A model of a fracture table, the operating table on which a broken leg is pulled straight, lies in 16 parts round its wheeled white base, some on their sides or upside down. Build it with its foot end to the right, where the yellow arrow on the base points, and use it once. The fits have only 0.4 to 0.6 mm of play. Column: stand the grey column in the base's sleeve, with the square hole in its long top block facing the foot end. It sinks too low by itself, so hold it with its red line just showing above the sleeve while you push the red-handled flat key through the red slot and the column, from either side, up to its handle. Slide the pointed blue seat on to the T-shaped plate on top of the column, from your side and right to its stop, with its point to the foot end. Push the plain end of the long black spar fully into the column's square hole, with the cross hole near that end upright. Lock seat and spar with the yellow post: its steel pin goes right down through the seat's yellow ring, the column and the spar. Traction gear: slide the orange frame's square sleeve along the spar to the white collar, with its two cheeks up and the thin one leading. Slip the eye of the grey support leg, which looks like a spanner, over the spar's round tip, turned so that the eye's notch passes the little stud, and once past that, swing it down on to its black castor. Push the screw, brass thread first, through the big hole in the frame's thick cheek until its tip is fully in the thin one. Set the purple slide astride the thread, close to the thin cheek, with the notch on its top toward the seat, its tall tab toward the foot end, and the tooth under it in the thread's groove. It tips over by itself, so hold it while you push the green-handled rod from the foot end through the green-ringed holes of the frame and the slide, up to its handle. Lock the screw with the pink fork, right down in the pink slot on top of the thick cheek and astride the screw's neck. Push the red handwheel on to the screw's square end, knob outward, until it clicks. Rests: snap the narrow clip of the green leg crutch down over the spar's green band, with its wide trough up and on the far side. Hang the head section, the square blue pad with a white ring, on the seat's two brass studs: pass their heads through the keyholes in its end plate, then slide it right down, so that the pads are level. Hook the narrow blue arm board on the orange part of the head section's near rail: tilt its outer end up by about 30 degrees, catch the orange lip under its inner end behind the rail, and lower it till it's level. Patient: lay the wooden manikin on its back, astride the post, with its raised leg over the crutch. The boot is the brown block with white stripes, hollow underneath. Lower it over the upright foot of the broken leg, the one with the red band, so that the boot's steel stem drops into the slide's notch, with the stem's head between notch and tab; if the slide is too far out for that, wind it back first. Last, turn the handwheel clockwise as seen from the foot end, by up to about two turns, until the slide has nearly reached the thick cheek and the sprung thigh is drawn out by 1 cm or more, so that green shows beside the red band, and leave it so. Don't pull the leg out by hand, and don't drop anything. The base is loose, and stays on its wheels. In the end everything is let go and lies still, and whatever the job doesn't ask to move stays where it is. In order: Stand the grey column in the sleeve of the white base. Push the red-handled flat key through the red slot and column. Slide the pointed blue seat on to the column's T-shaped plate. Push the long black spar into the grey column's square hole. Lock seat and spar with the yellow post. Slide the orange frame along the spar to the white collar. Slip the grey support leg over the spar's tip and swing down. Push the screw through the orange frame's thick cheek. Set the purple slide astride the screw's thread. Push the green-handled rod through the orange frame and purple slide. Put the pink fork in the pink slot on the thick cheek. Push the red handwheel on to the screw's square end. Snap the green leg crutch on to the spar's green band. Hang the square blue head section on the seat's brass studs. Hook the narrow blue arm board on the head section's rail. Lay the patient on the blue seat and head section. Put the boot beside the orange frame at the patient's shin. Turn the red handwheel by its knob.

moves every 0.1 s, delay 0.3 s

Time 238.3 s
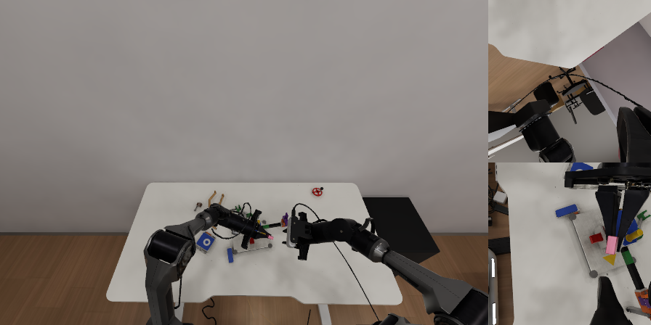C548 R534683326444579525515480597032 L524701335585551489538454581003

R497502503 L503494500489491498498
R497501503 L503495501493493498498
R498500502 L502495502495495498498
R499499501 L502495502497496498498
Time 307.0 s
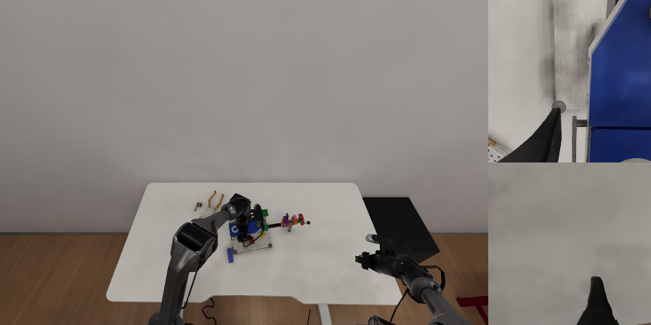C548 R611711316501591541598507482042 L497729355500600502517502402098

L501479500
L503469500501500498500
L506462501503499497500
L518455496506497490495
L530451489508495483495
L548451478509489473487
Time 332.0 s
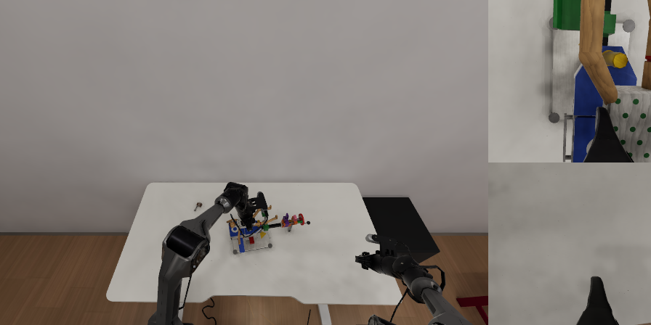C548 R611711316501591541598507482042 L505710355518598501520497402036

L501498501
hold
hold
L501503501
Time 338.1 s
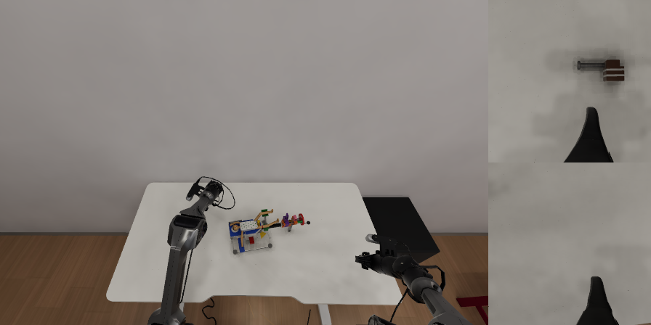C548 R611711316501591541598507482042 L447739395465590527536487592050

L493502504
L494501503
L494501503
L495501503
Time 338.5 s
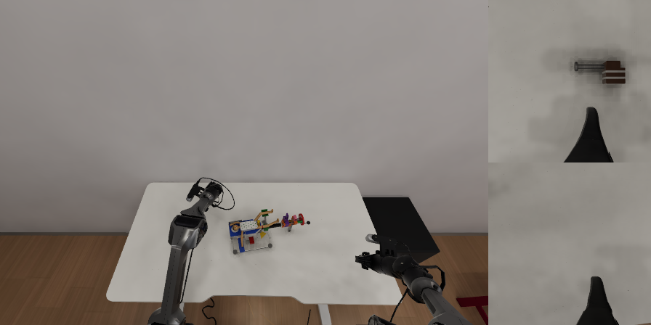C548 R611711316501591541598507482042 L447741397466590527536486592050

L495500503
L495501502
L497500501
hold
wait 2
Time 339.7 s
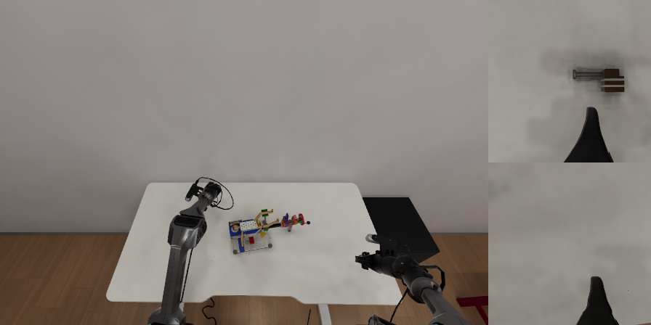C548 R611711316501591541598507482042 L445742398466589528537485592050

L493514506500500501493
L496507505500500500493
L498504504
L499501502500500500490
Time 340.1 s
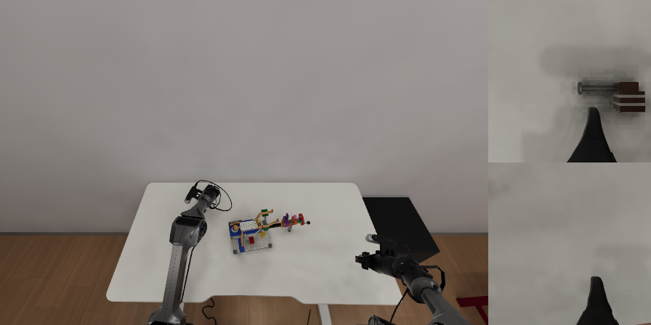C548 R611711316501591541598507482042 L442750400465590527536486592046

L500500501500500500491
L500500500500500500490
L500500500500500500494
L500500500500500500492
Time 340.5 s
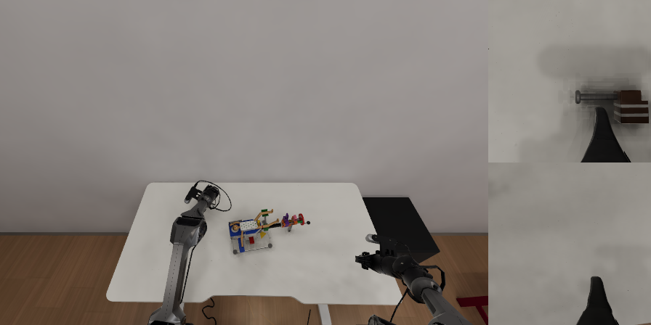C548 R611711316501591541598507482042 L441752401464589528537486592036

L500500500500500500494
L500500500500500500474
L500500500500500500477
L500500500500500500483
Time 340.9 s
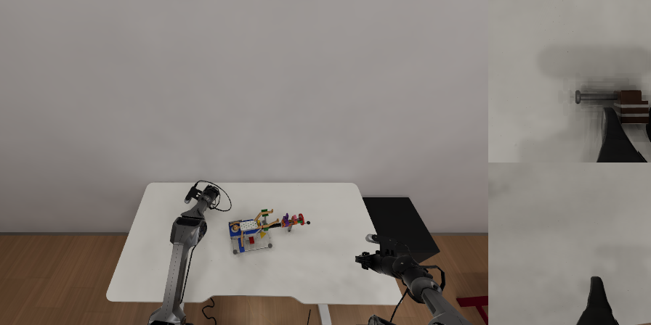C548 R611711316501591541598507482042 L441752401464589528537486592025

L500500500500500500483
L500500500500500500483
hold
R494502502498503505500 L500489499
R488503504497506511500 L500477498
R477505510493513521500 L508455497498508504490
R467506515490518529500 L517436498497517507490
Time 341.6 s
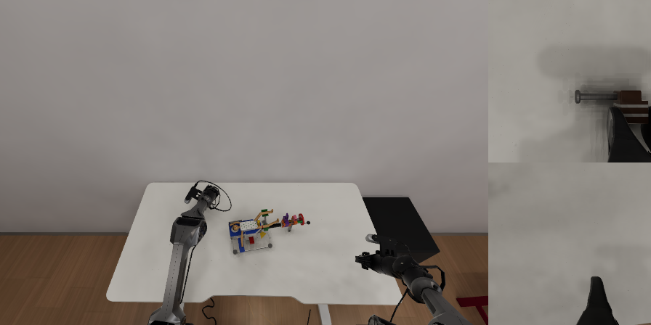C548 R611711316501591541598508482042 L441752401464589528537486592018

R458506520487524536500 L530427494493531514490
R452505523484526540500 L544425491491542519490
R449501526482527542500 L549431487489548524490
R448498528481526542500 L548437484489549527490
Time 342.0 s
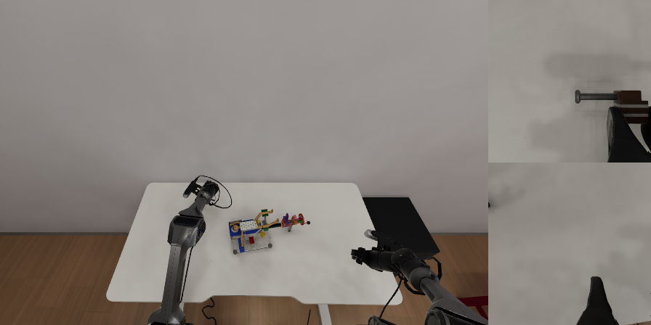C548 R604712320486592536591526467042 L443739401464588531548489587018

R454496527483523537500 L546450483488548529490
R459495525484520532500 L544461484488547530490
R469495521487515525500 L544471485487546531490
R475495517490511520500 L544477485486546532490
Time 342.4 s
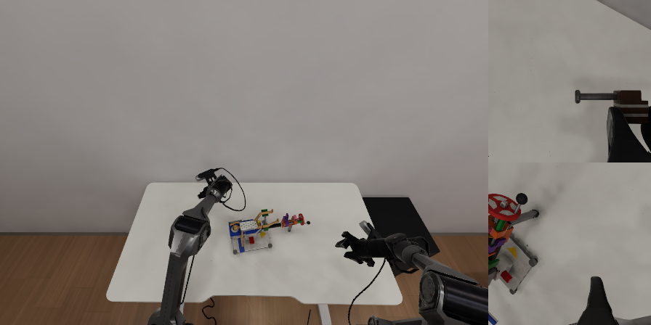C548 R590713328457586528559550437042 L458718399462583542585513551018

R482496512493508514500 L545478485487545534490
R485496509495505511500 L545477484488544535490
R489497506496503508500 L545476483489543535490
R491497505497502507500 L545475482490542536490
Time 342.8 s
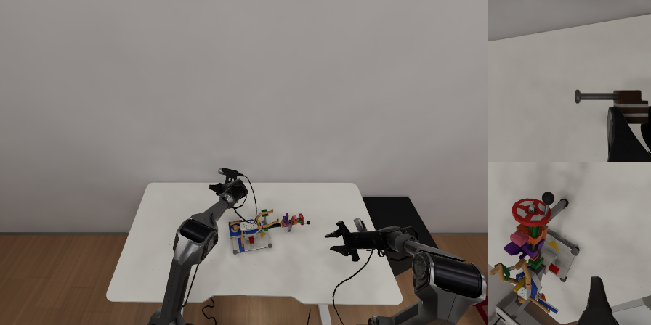C548 R581712335441576526533553422042 L473709395461576552588547497018

R493498503498501505500 L545474480490542537490
R495498502499501504500 L545474479491541538490
R495498501499500503500 L545473477493540539490
R496499501499500503500 L545472476494540540490
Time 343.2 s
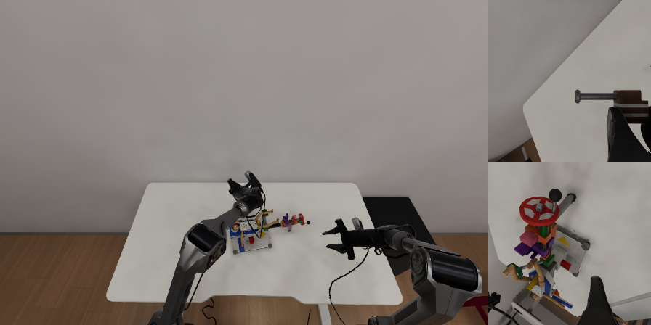C548 R579712336437573526526552419042 L489703390463569562551571452018

R496499501 L545475474495539541490
R497499501 L545477473495538542490
R498499501 L545488471496536543490
L544497471496535544490
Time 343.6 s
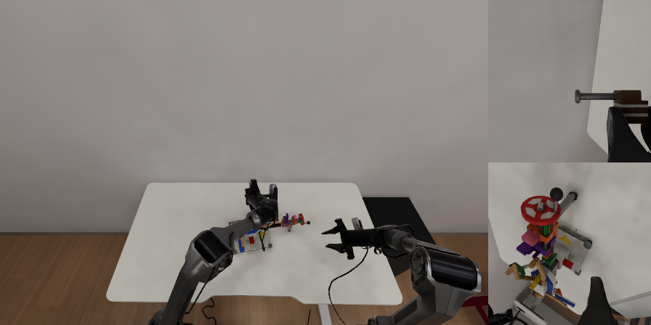C548 R578712337436572526525552418042 L505697383468560574491576435018

L543510470496533546490
L543522469496532547490
L538527470496528545490
L533527471497525541490
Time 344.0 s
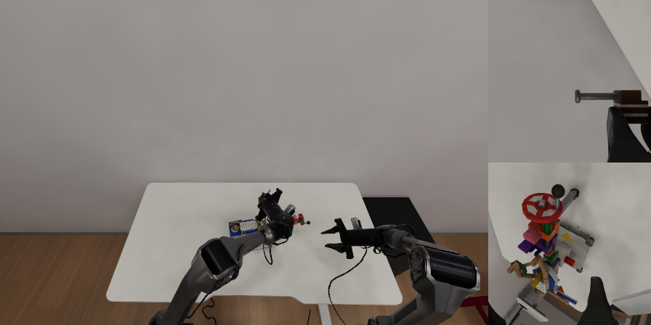C548 R578712337435571526524552418043 L521694375478550583433555449018

L523522478499518531490
L515520483500513522490
L506517490501506513490
L500515495501502507490
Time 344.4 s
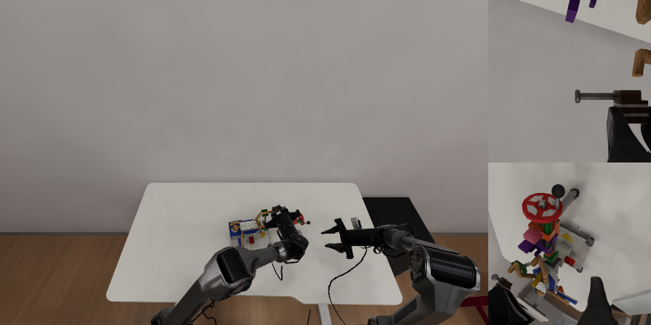C548 R578712337435571526524552418043 L534703365485545588404514476018

L498511497501500503490
L497508497
L498504498
L498502498
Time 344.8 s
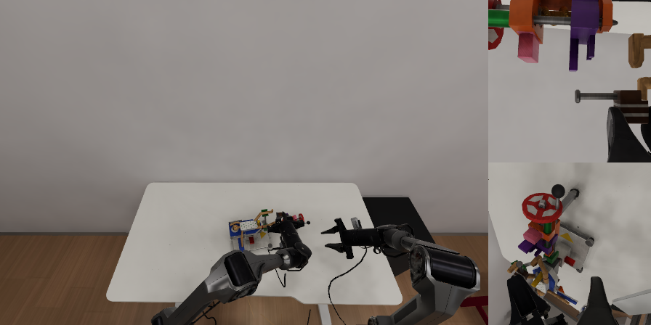C548 R578712337435571526524552418043 L537708363487544589401501485018

L498501498
L498501498
L498500498
L498501498
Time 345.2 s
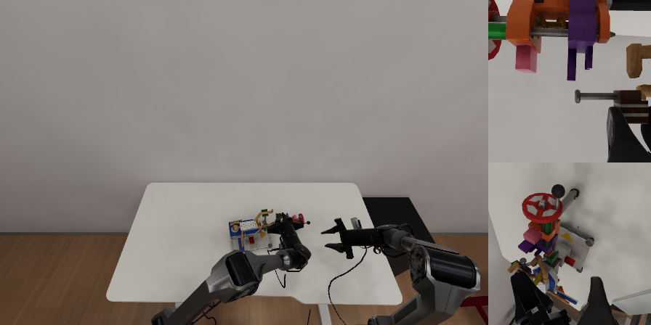C548 R578712337435571526524552418043 L537710363487543589401500485018

L498501498
L498500498
L499499498
hold
hold
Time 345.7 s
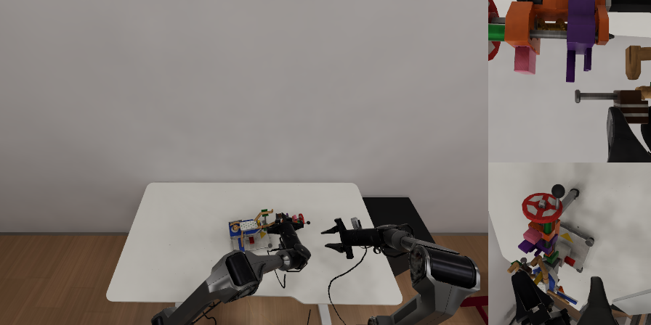C548 R578712337435571526524552418043 L536710362486543589401501485018

hold
hold
hold
L500500500502500501490
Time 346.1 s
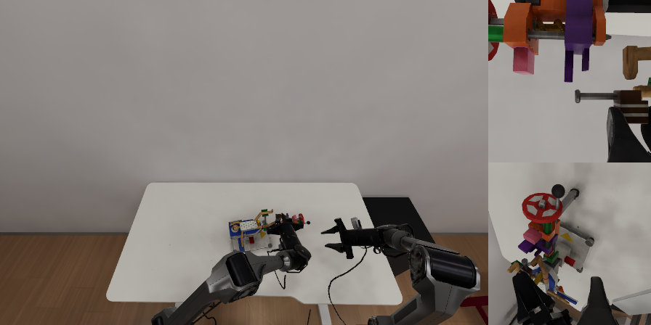C548 R578712337435571526524552418043 L536710362486543589401500484018

L499500500503499502490
L499502500503499502490
L500504500
L501503501
L501503501
L501502501
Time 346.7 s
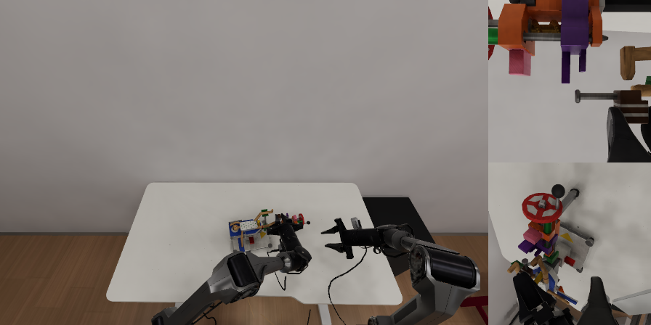C548 R578712337435571526524552418043 L536710362484540590401498484018

L501502501
L501504501
L501505501
L501506501
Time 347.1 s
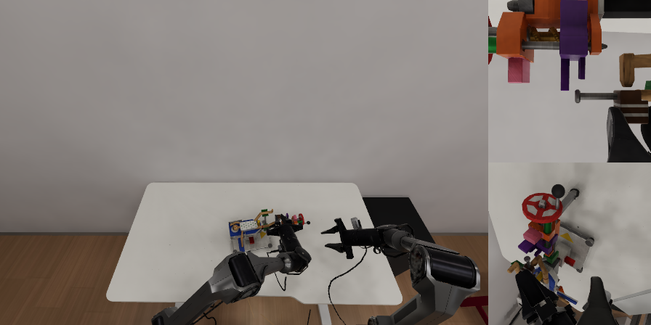C548 R578712337435571526524552418043 L536712362484540590401498484018

L501506501
L501504501
L501502501
hold
